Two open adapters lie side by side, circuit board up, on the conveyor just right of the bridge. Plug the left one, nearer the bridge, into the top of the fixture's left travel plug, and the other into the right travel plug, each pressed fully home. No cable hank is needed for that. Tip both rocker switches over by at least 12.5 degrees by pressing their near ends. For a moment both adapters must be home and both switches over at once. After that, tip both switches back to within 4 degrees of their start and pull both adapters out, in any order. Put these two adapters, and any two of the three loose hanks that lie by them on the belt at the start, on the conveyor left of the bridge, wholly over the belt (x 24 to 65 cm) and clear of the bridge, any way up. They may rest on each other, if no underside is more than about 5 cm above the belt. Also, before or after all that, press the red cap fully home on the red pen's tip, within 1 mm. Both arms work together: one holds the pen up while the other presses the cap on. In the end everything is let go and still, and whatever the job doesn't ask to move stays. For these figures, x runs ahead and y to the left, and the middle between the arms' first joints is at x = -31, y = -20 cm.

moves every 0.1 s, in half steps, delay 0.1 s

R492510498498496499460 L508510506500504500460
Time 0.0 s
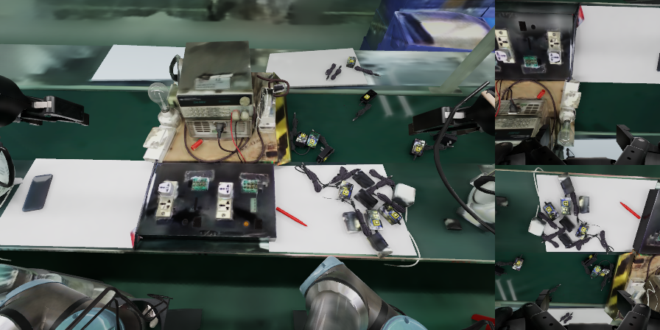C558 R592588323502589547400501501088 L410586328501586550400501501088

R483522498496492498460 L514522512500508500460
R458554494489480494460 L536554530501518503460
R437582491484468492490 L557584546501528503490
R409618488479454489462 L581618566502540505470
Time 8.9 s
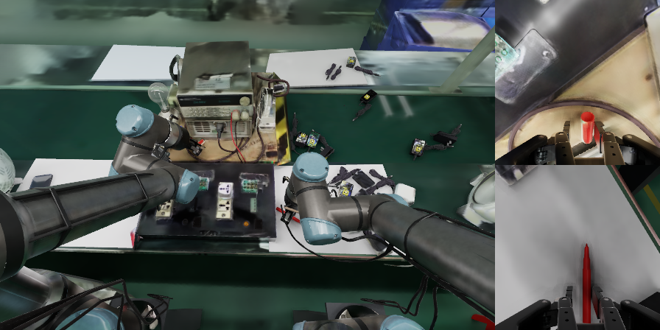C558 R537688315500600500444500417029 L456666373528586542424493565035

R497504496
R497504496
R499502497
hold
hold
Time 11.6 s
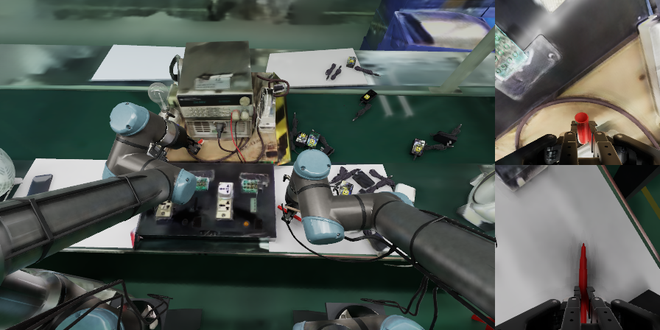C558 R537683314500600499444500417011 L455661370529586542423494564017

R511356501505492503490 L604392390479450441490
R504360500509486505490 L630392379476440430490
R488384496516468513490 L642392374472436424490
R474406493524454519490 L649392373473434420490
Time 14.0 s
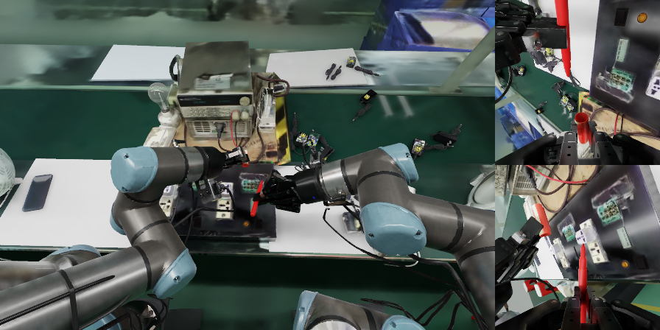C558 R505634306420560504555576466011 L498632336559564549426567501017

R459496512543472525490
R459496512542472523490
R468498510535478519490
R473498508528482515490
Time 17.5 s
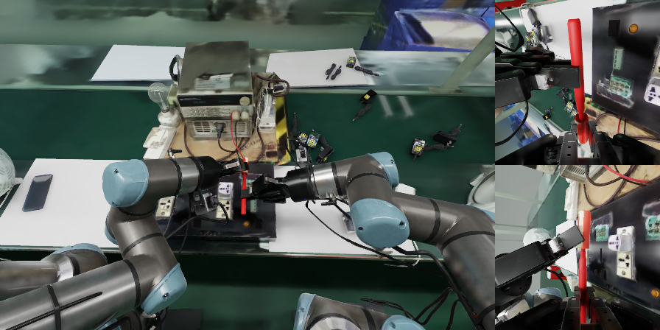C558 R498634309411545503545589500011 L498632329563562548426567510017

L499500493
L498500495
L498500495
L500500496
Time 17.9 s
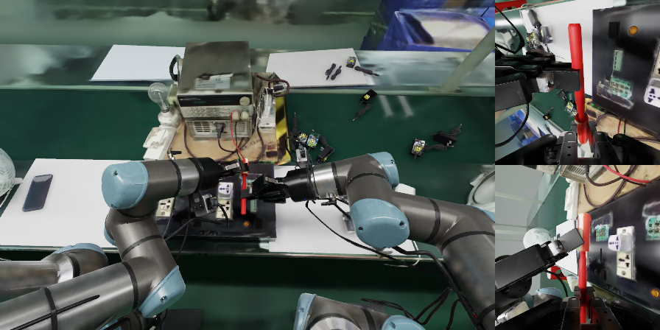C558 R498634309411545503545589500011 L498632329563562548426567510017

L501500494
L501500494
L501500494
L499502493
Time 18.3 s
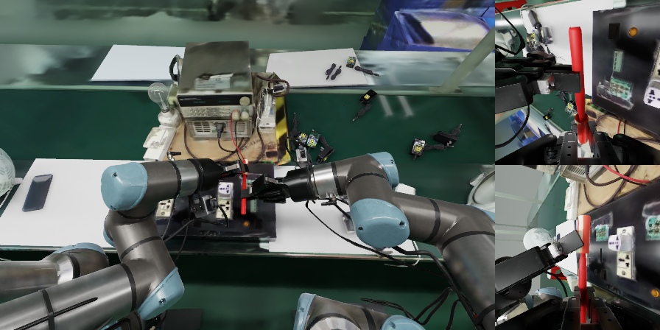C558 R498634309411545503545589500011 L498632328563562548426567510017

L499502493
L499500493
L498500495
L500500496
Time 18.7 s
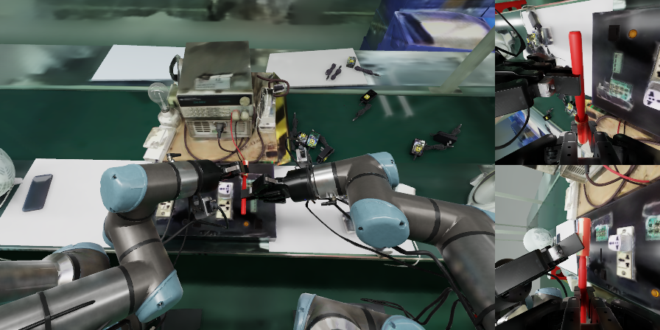C558 R498634309411545503545589500011 L498632327563562548426567510017

L500500496
L501500494
L501500494
L499500493
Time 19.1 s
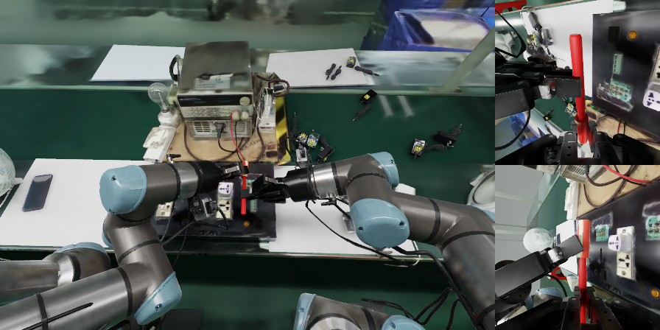C558 R498634309411545503545589500011 L498632326563562548426567510017

L499500493
L498502495
L498502495
L500502496
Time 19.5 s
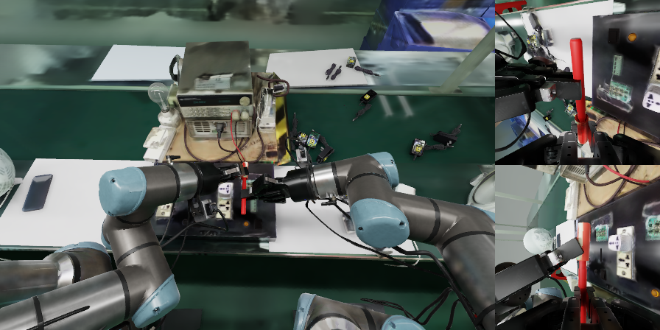C558 R498634309411545503545589500011 L498632326563562548426567510017

L501500494
L501500494
L501500494
L501500494
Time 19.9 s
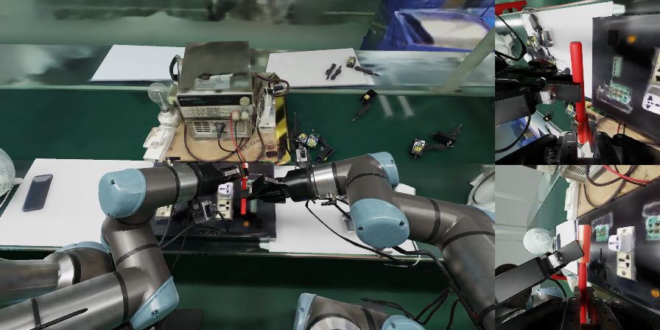C558 R498634309411545503545589500011 L498632325562562548426567510017

L498500495
L499500493
L499500493
L498500495
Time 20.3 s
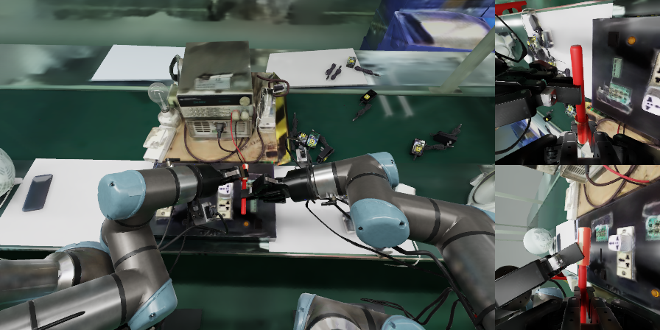C558 R498634309411545503545589500011 L498632324563562548426567510017

L500500496
L500500496
L500500496
L501500494
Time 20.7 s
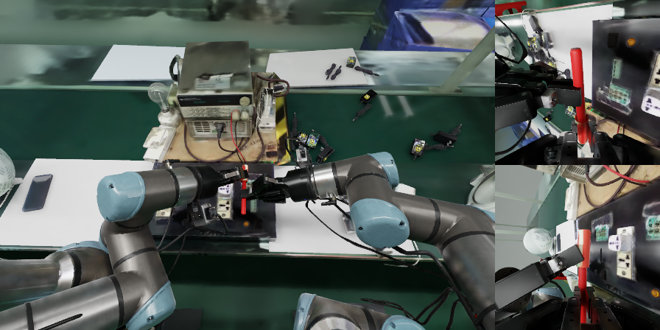C558 R498634309411545503545589500011 L497632323562562548426567510017

L501500494
L499500493
L499500493
L500500500
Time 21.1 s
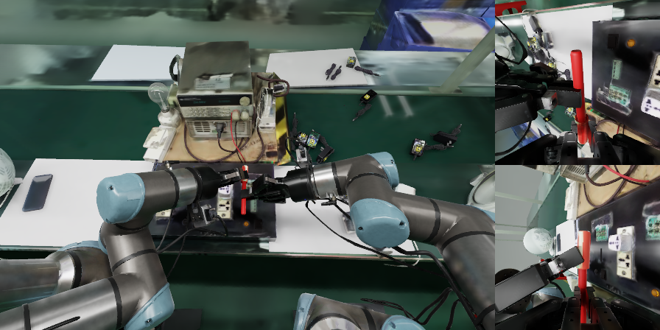C558 R498634309411545503545589500011 L497632323562562548426567510017

L500500500
hold
hold
L500500500500500500529
L500500500500500500529
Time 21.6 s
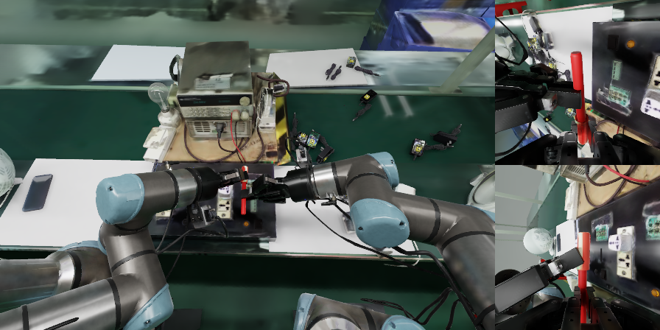C558 R498634309411545503545589500011 L497632323562562548426567510017

L500500500500500500529
L500500500500500500529
L500500500500500500521
L500500500500500500507
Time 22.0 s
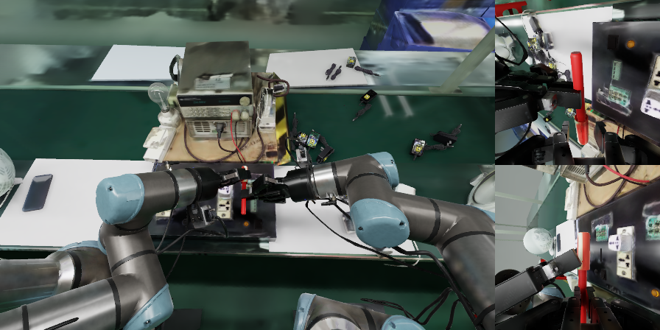C558 R498634309411545503545589500011 L497632323562562548426567510042

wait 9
L493492496
L485484490
L460464472
L437446457
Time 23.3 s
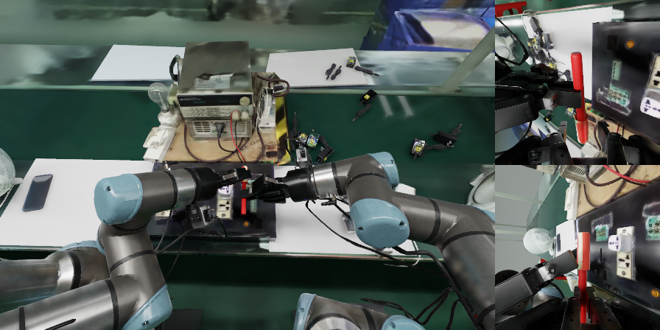C558 R498634309411545503545589500011 L497631322562562548426567510046

L397452452495502509500
L364462453489502517500
R504502500495504497490 L331486460481504526500
R508504502491508495490 L309502466478504533500
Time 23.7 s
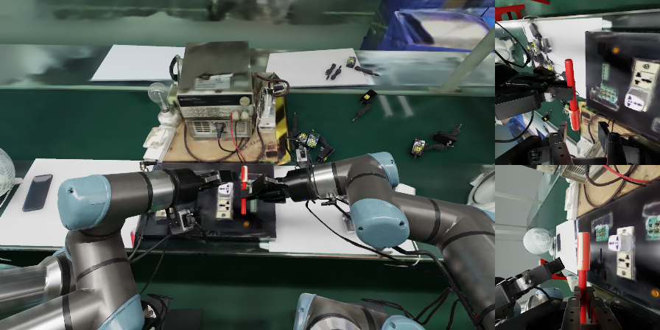C558 R498634309411545503545589500011 L486626317561565546424564509046

R520514501477520488490 L295516472473506538500
R530522503466530482490 L287524475472506540500
R545532501451544476490 L284528476472506540500
R555538502441554471490 L282528475470506539500
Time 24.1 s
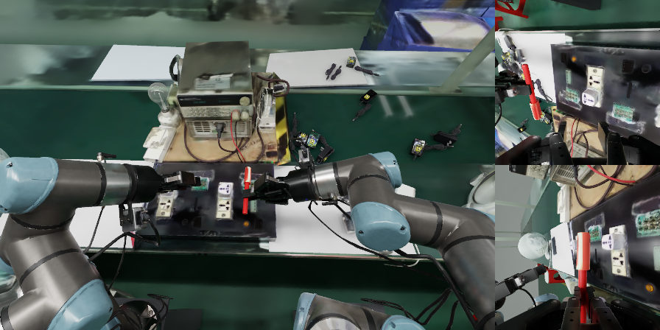C558 R500635309413549505549587490011 L462628314550578538415552505046

R562544503432562466490 L281528476469506540500
R566546503428566461490 L281530476469506540500
R569548503426570461490 L281530476469506540500
R572548502426570461490 L281530476469506540500
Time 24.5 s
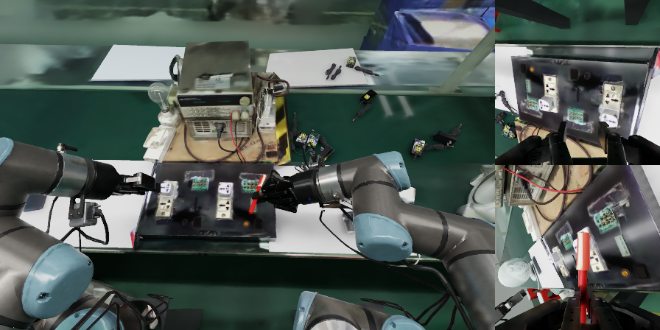C558 R507640309423563509553572456011 L435632312536589527407537502046

R572546502426570461490 L280532478469506540500
R571544504426570461490 L280532478471506541500
R569544503429572462490 L288530480471506541500
R569542503436572463490 L297528480472506540500
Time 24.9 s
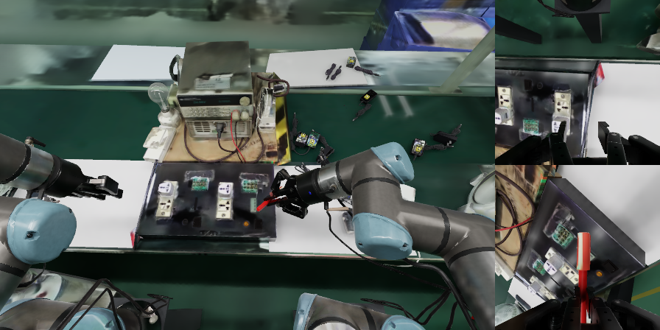C558 R515646309437577508545544422011 L409636310520597515402520500046

R568542504446580465490 L323524483475506534500
R568542504456586463490 L345520485478506529500
R570544505463592462490 L382516487484504521500
R571544504467596460490 L412512491487504516500
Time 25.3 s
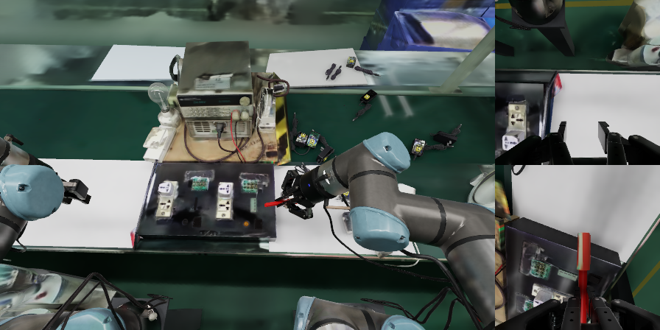C558 R524651310452587506521518404011 L387639307506600504400506501046

R572546502470598459490 L444506495493502510500
R572546502472598460490 L467502498496502507500
R572546502472598460490 L482500500
R570546501472598460490 L491500500
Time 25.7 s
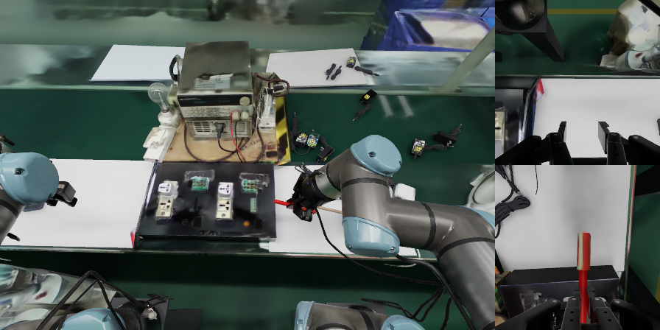C558 R532656311471595509483504402011 L379641306500600500400500502046

R568548500473594461490 L495498502
R564548500475590462490 L497498501
R555570502479576466490
R546594502483564473490
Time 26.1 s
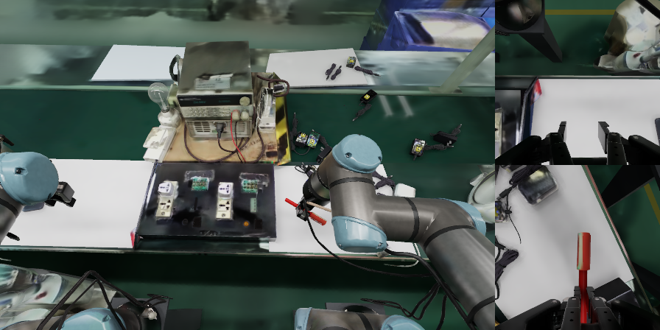C558 R540662310489599505446498416011 L378641306500600500400500502046

R530614503490544481490
R519628499493528487490
R510616498497516494490
R504602497497508496490
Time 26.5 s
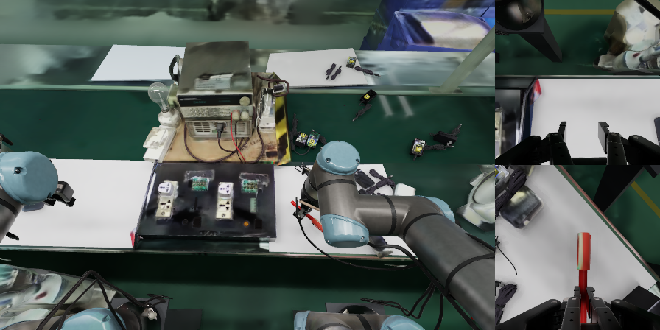C558 R545674311499600501429500429011 L378640307499600500400499503046

R500578496
R500560496
R498540495
R500524496
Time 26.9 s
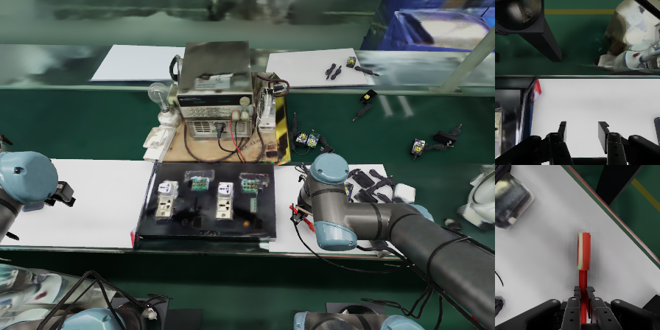C558 R545685311500600500427500431011 L378640307499600500400499503046

R499514497
R499508497
R499504497
R499504497
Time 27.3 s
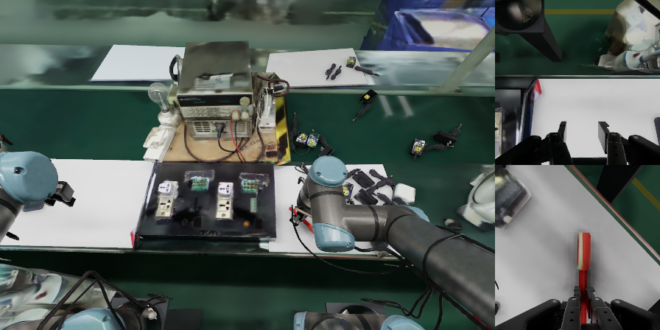C558 R545687311500600500427500431011 L378640307500600500400500503046

hold
hold
R498500499500500500525
R498500499500500500525
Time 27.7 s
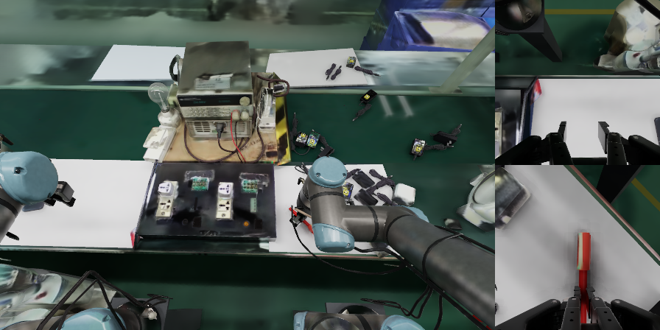C558 R545687311500600500427500431011 L378640307500600500400500503046

R500498500500500500525
R500498500500500500525
R500498500500500500516
hold
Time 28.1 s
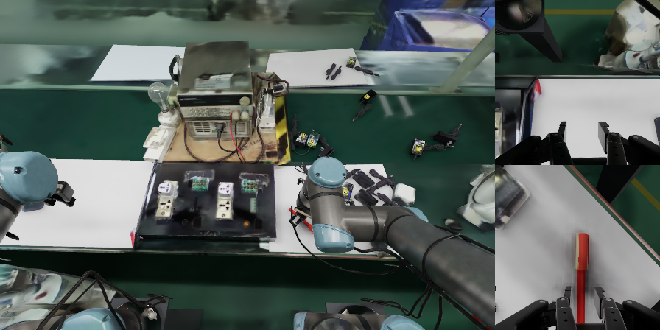C558 R545687311500600500427500431034 L378640307500600500400500502046

hold
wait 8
R500488500
R500474500
R500438500
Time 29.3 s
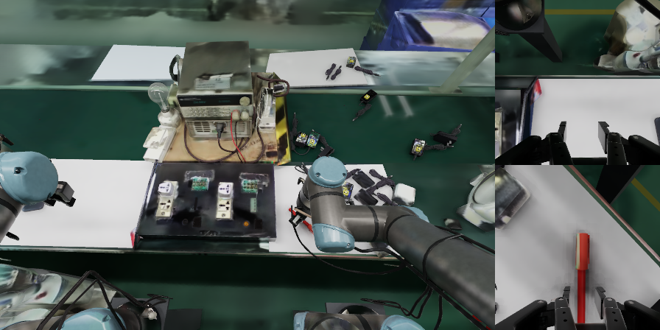C558 R545687311500600500427500431036 L378640307500600500400500502046

R500406500
R503396511500512500535
R508394520500522500535
R514418542500544500535
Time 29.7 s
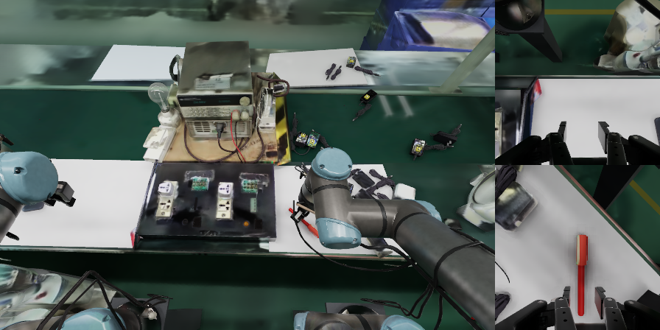C558 R545677311500600500427500432036 L378640307500600500400500502046

R521442559500564500535
R527462578500584500522
R532476589500596500508
R534482598500606500500
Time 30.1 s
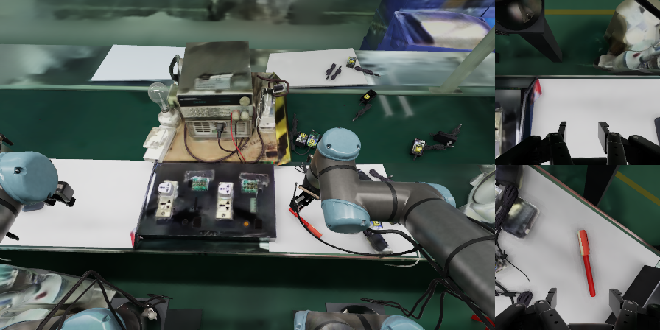C558 R547669318500600500413500451071 L378640307500600500400500502046

R536486603500610500500
R537488606500612500500
R537488608500612500500
R537488608500614500500
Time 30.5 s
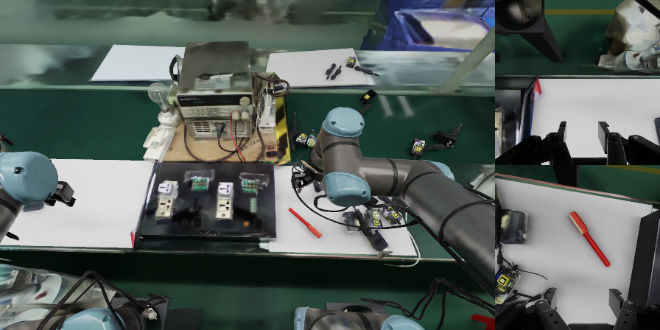C558 R551667330500600500400500494071 L378640307500600500400500502046

R537488608502614501500
R536490607502614501500
R536490607502614501500
R536490607499614502500
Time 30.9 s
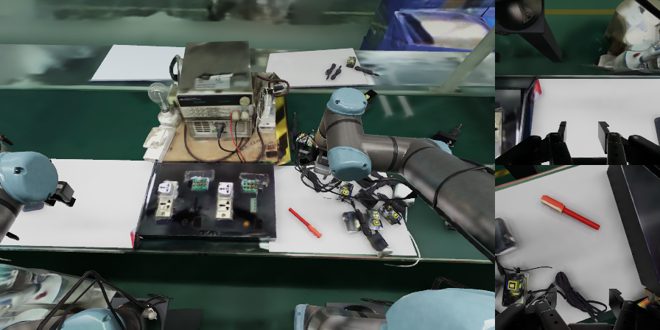C558 R556665343500600500408500540071 L378640307500600500400500502046

R537490606499614502500
R537488606499614502500
R537488606499612502500
R536488607500612500500
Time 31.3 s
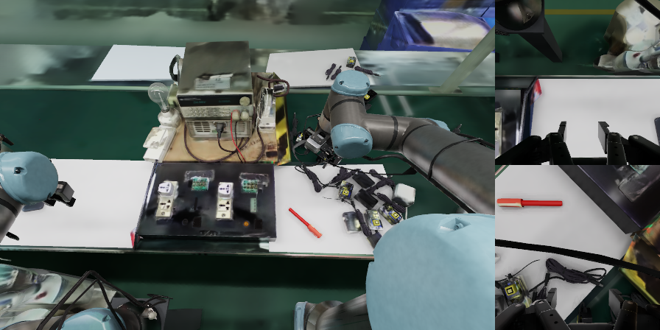C558 R560664356500600500437500578071 L378640307500600500400500502046

R536490607500612500500
R536490607500614500500
R538490607500614500500
R536490603500610500500
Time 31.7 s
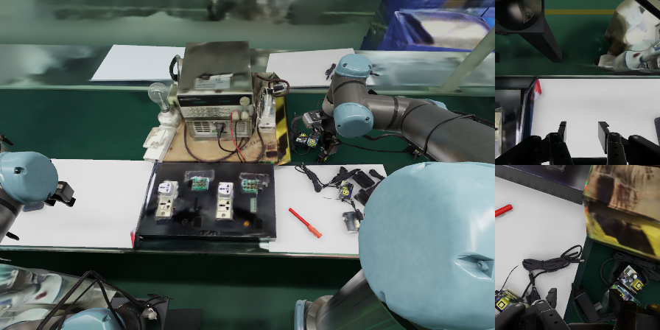C558 R564662369500600501479499598071 L378640307500600500400500502046

R535490600499606502500
R531492587499594502500
R528494576499582502500
R521496559500562500500
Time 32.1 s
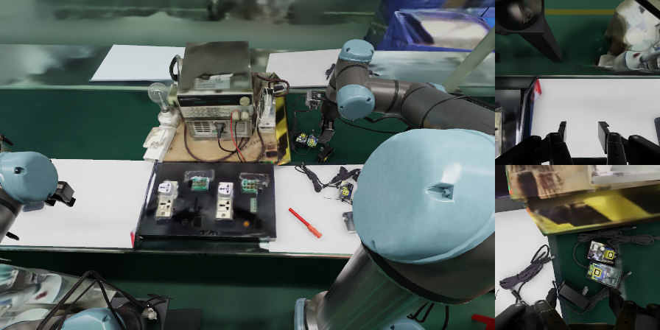C558 R568661381500600501523499597071 L378640307500600500400500502046

R516498542500546500500
R510498528500530500500
R508500515500518500500
R505500507500510500500
